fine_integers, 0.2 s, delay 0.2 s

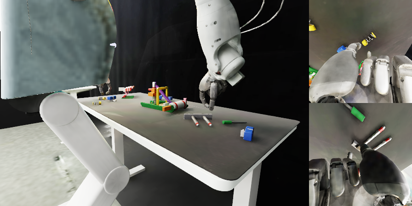R 470 -324 52, 17 -6 -98, -65 -76 -6, 26, tips -37 -78 201, -32 -108 200, -18 -75 101, 2 -78 93, 20 -85 82. L 320 422 50, -10 15 -98, 83 55 0, 34, tips -48 79 196, -47 123 198, -21 77 100, 0 79 94, 18 86 83. Camera -139 -683 200, 63 75 -19, 77 -64 0
47008,-32354,5207,-29288,10957,-2855,2628,-3668,-7805,20146,-3223,-10840,20013,-1753,-7543,10147,225,-7764,9337,2003,-8479,8167,31960,42155,4984,-14076,-26243,-1243,3401,-4754,7901,19633,-4743,12297,19764,-2056,7749,10003,-45,7916,9393,1790,8600,8269

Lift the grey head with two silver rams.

47052,-32511,4339,-29297,10983,-2858,2334,-3624,-7905,20104,-3213,-10812,20002,-1754,-7543,10146,234,-7751,9350,2002,-8480,8167,31933,42148,4963,-14070,-26236,-1252,3335,-4757,7898,19636,-4752,12317,19769,-2055,7749,10003,-45,7916,9392,1788,8603,8267
